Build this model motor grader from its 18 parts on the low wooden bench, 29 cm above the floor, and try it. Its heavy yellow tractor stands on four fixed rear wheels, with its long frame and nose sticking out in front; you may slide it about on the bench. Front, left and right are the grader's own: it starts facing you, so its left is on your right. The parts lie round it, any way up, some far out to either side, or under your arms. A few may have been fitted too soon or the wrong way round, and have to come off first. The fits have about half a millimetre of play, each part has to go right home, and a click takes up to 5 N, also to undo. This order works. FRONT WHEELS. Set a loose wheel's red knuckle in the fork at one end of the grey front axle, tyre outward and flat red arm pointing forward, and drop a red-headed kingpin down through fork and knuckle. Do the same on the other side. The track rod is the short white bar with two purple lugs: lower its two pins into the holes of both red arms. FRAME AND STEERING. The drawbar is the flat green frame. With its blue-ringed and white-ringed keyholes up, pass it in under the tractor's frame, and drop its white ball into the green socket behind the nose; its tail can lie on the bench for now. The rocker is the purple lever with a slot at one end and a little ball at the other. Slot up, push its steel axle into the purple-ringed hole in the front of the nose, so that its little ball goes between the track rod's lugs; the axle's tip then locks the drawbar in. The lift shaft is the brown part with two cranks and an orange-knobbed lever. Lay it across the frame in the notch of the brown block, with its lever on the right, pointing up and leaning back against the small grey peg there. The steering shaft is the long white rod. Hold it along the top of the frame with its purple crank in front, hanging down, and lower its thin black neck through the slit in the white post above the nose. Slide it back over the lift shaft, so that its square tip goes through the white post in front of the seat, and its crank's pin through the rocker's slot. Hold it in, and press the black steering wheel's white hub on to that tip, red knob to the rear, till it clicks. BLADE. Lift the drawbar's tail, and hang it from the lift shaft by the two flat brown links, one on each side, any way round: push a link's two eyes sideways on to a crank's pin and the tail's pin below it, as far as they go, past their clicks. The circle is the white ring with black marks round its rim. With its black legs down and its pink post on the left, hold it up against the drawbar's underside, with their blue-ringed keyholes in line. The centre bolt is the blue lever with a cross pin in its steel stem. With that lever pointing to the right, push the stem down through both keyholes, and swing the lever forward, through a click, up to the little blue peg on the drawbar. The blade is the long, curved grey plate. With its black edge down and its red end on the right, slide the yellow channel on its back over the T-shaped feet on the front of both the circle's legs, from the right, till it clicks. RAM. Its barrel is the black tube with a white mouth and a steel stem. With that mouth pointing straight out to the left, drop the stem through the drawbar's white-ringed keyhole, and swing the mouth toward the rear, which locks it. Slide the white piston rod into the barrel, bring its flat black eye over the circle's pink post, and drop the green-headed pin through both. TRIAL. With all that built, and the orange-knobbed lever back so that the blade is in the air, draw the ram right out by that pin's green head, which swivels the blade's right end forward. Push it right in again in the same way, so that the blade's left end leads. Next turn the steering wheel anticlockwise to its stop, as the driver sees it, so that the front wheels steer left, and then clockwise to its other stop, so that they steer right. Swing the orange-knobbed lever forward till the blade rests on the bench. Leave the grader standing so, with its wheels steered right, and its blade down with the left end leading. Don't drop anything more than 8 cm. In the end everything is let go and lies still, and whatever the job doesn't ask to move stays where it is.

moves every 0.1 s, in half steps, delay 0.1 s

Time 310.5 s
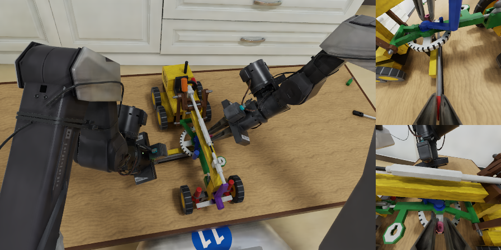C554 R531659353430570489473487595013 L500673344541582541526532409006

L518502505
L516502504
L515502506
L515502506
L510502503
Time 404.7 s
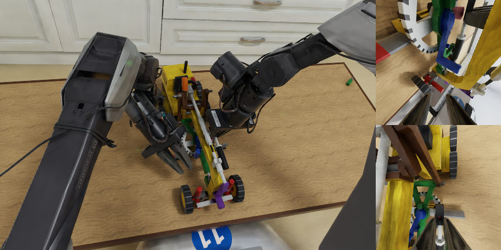C554 R535657353474597505592523533013 L517654327565549442562422504025

R494504495498490499490
R497502496
R499502497
hold
hold
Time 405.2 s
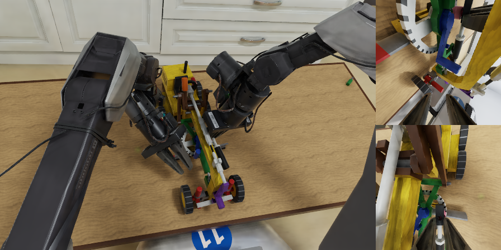C554 R534657352475597503589522539013 L517654327565549442562422504025

hold
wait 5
R503498499504506497490
R507496499506510496490
R506496496504506497490
R504496497
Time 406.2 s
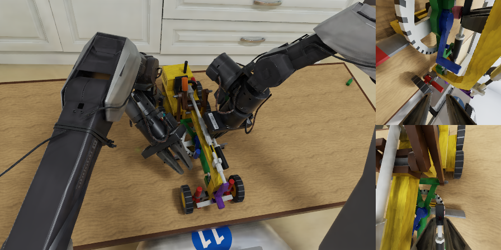C554 R534657352476597505591520537013 L517654327565549442562422504025

hold
hold
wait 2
R500498500500500500514
R500498500502500501506
hold
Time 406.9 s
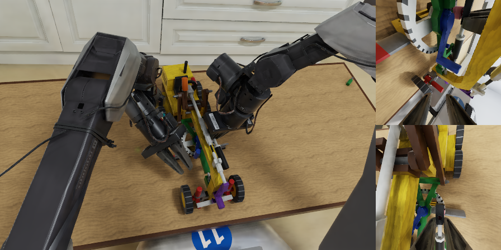C554 R535657352477597505591520537017 L517654327565549442563422504025

hold
hold
hold
hold
R503494499
R506486496499500497500
